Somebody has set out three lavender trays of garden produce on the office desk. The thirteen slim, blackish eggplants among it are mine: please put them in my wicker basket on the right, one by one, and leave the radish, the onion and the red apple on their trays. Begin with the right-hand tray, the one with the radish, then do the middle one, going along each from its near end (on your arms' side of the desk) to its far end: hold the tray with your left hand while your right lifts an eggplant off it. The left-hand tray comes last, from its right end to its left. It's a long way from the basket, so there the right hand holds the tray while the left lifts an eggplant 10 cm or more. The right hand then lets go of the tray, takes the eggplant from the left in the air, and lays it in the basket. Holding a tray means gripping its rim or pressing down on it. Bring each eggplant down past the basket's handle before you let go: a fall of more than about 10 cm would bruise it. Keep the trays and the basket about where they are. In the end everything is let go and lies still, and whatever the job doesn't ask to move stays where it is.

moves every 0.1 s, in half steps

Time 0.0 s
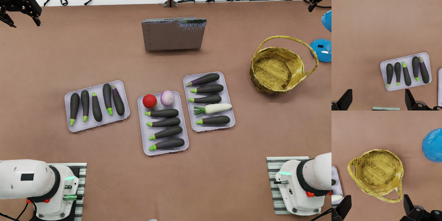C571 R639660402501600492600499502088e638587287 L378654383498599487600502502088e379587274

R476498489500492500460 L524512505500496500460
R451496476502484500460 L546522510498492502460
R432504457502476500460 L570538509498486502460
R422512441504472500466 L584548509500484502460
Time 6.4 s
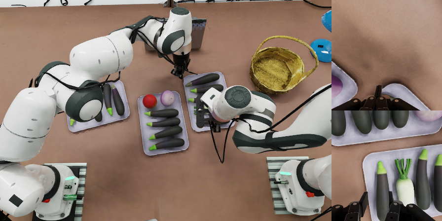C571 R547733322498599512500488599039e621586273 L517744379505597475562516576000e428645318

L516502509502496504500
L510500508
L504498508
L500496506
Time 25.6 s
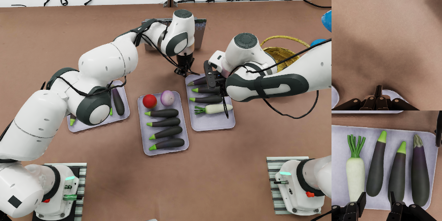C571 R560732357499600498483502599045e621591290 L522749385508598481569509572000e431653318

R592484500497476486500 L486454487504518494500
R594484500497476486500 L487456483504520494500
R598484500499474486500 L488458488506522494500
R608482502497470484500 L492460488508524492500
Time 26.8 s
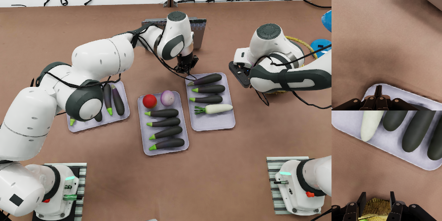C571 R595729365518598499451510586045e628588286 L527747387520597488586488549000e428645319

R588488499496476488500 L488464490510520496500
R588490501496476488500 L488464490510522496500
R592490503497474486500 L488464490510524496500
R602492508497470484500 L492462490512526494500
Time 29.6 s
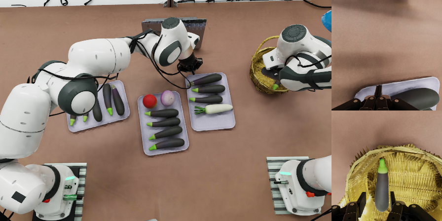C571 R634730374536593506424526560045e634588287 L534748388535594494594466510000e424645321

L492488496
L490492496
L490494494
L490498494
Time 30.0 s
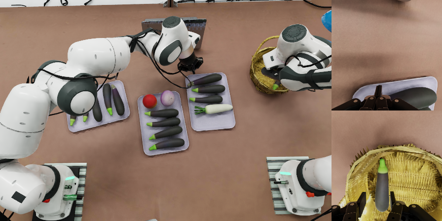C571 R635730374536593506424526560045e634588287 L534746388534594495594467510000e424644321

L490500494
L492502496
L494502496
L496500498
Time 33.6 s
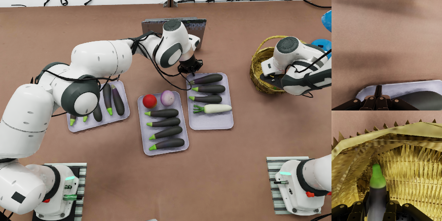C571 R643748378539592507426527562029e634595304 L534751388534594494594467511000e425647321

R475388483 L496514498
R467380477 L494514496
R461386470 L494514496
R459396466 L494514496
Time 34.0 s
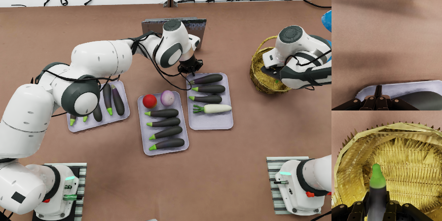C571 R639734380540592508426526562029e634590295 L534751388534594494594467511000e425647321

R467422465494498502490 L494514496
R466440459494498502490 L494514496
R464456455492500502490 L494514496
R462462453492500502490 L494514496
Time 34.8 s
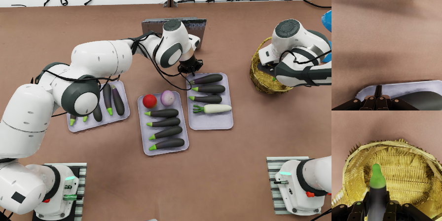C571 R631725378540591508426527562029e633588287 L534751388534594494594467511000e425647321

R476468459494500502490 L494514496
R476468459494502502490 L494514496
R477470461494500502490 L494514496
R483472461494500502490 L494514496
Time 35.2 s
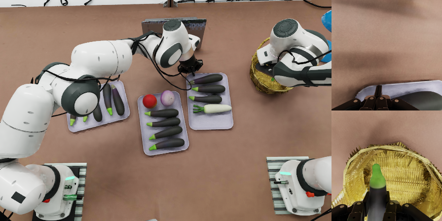C571 R628724377539592508426527562029e632587286 L534751388534594494594467511000e425647321

R487474463 L494514496
R489476464494500502490 L494514496
R491478464494500502490 L494514496
R491478464494500502490 L494514496
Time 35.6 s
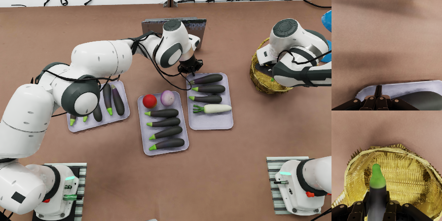C571 R628724376539592507426527562029e632587285 L534751388534594494594467511000e425647321

R491478470 L494514496
R495480482 L494514496
R498488490 L494514496
R500496498 L494514496
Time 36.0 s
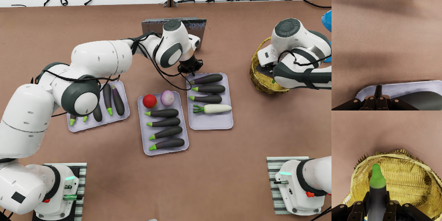C571 R627720372539592506426527561029e633586280 L534751388534594494594467511000e425647321

R500504502 L494514496
R500506504 L494514496
R500506506 L494514496
R500506506 L494514496
R500506506 L494514496
R500506506 L494514496
R500506506 L494514496
R500506506 L494514496
R500506506 L494514496
R500506506 L494514496
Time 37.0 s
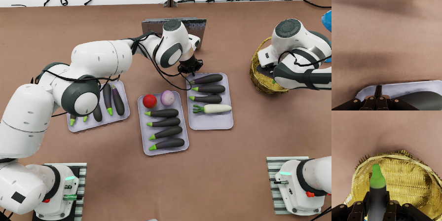C571 R627721371539592506426528561029e633586280 L534751388534594494594467511000e425647321

R500504508 L494514496
R500502508 L494514496
R500500508 L494514496
R500500506 L494514496
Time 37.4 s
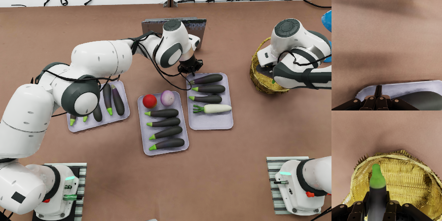C571 R627721372539592505426528561029e633586281 L534751388534594494594467511000e425647321

R500500504 L494514496
L494514496
L494514496
L494514496
L494514496
R475500485504508500490 L494514496
R449500468506516502490 L494514496
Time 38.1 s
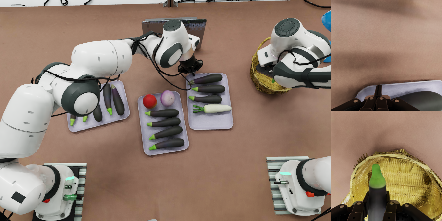C571 R626721372538592505427527562029e633586281 L534751388534594494594467511000e425647321

R443500464506516502490 L494514496
R428500451508518502490 L494514496
R424500441508522502490 L494514496
R420498433508526500490 L494514496
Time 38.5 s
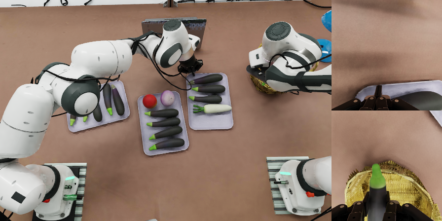C571 R617722369536593506431522569029e631586281 L534751388534594494594467511000e425647321

R440496442506520498490 L494514496
R442492440508520498490 L494514496
R440492438508522500490 L494514496
R433492431510526500490 L494514496
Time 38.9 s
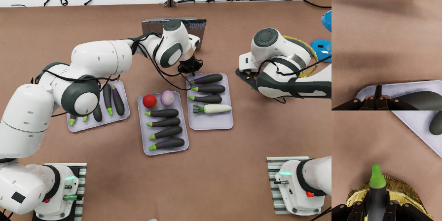C571 R604723363535594505439518577029e629586280 L534751388534594494594467511000e425647321

R448490440508520500490 L494514496
R446488438508520498490 L494514496
R444488436510522500490 L494514496
R435488429510526500490 L494514496
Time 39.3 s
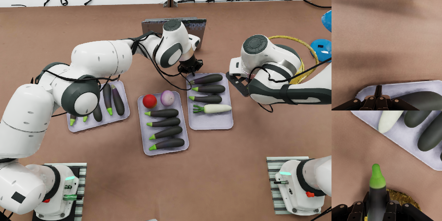C571 R594724356533594505447514584029e627586279 L534751388534594494594467511000e425647321

R450488440508520498490 L494514496
R448488440508520498490 L494514496
R444490442510522498490 L494514496
R434492437512526500490 L494514496
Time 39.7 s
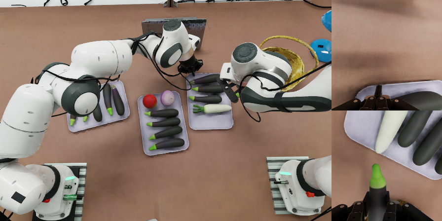C571 R584724350532595506456509589029e626586277 L534751388534594494594467511000e425647321

R448492448508520498490 L494514496
R446496448508520498490 L494514496
R440500448508522498490 L494514496
R428504443508526500490 L494514496
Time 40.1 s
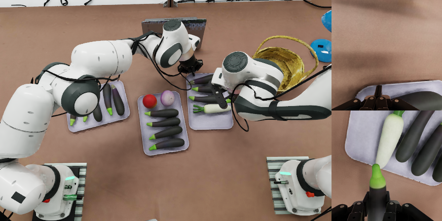C571 R575725343530595507465504594029e624586277 L534751388534594494594467511000e425647321

R442504452506520498490 L494514496
R440508452506522498490 L494514496
R436512452506524498490 L494514496
R426514445508526500490 L494514496
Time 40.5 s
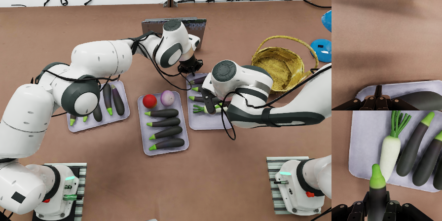C571 R565726337529595508475499597029e621587278 L534751388534594494594467511000e425647321

R440512452506520498490 L494514496
R438512452506520498490 L494514496
R436514454506522498490 L494514496
R426514451508526498490 L494514496
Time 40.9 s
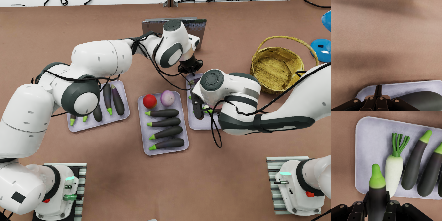C571 R554729331527596508486496599029e618589281 L534751388534594494594467511000e425647321

R443512460506520498490 L494514496
R445526466506518496490 L494514496
R447540474508516496490 L494514496
R463560485508512494490 L494514496
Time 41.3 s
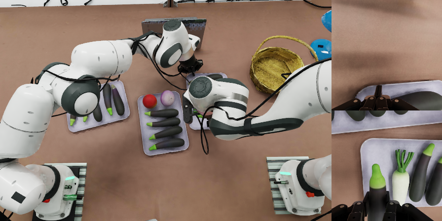C571 R546733326527596507496494600029e613591286 L534751388534594494594467511000e425647321

R476578493506506494490 L494514496
R490578500506502496490 L494514496
R498572504506500496490 L494514496
R502558506506498498490 L494514496
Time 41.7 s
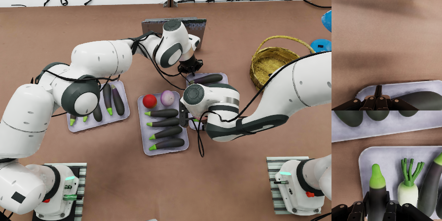C571 R544744324528596505498495600029e607596293 L534751388534594494594467511000e425647321

R500546506508498498490 L494514496
R498540504508498498490 L494514496
R498536504508498498490 L494514496
R498524502508498498490 L494514496
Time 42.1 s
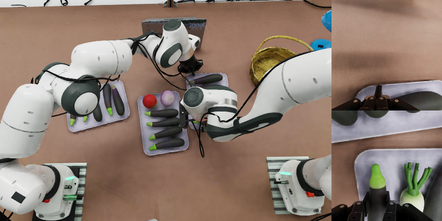C571 R545750325528596505499495600029e605599297 L534751388534594494594467511000e425647321

R498514504508498498490 L494514496
R498506504508496498514 L494514496
R498500504508496498511 L494514496
R498498504508496498511 L494514496
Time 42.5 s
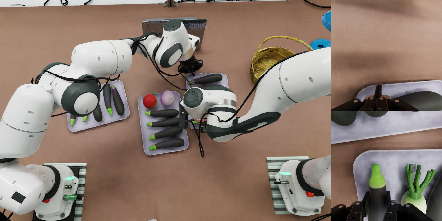C571 R545752325528596505498495600036e604600298 L534751388534594494594467511000e425647321

R498498504508496498508 L494514496
R500498502508498498500 L494514496
L494514496
L494514496
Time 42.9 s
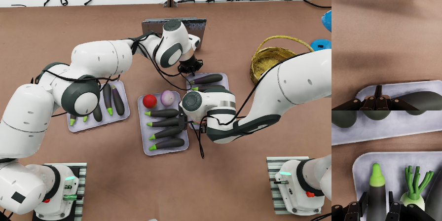C571 R544752325529595509497492600040e603600297 L534751388534594494594467511000e425647321

R504498500 L494514496
R504498502 L494514496
R504498502 L494514496
L494514496
R504498498 L494514496
R506496498 L494514496
R504480494 L494514496
R502462492 L494514496
R496440490 L494514496
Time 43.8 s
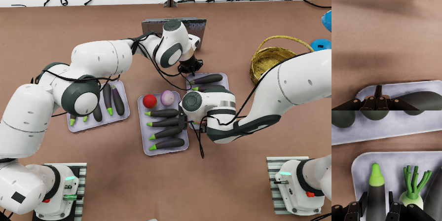C571 R544751326528595510497491600040e604600296 L534751388534594494594467511000e425647321

R492422488 L494514496
R485420485 L494514496
R481424485 L494514496
R486446487494500498500 L494514496
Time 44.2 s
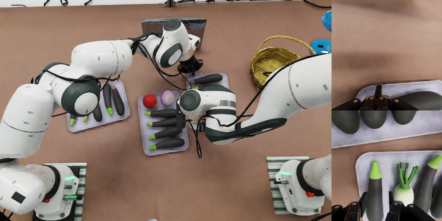C571 R541742326528595512498488599040e606597292 L534751388534594494594467511000e425647321

R495466486492500498500 L494514496
R501482486490500500500 L494514496
R503490484490500500500 L494514496
R503490484490500500500 L494514496
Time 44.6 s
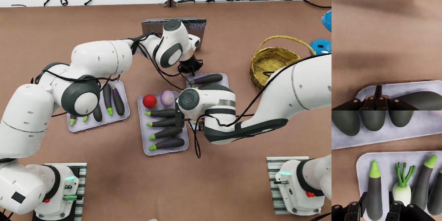C571 R540740325529595512498488599040e607596291 L534751388534594494594467511000e425647321

R503490484490500500500 L494514496
R502490488492500500500 L494514496
R502490494 L494514496
R502492500 L494514496
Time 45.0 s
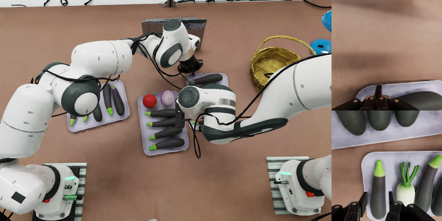C571 R541739324529595509497492600040e607596291 L534751388534594494594467511000e425647321

R502494500 L494514496
L494514496
L494514496
L494514496
L494514496
R506518498494500502500 L494514496
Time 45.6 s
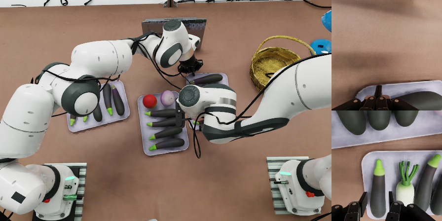C571 R541738324529595508498492600040e608595291 L534751388534594494594467511000e425647321

R512534496488502504500 L494514496
R512538498490502504500 L494514496
R508538500494502504500 L494514496
R504552498 L494514496
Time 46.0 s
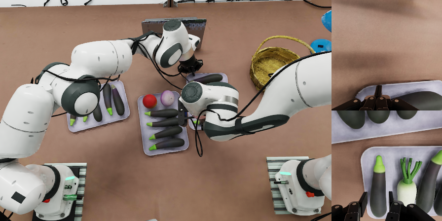C571 R543740324529596505499496600040e608596292 L534751388534594494594467511000e425647321

R502566496 L494514496
R504572498 L494514496
R508572502 L494514496
R508566508 L494514496
